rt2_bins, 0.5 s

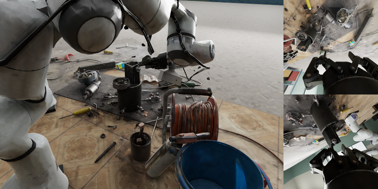R 509 -14 276, -38 82 -42, -86 -15 49, 39. L 347 341 390, 46 -2 -89, -1 100 -3, 88. Camera 142 -778 639, 36 77 -53, 91 -42 0

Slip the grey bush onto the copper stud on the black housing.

0 128 128 128 128 128 128 141 128 128 128 128 128 128 0
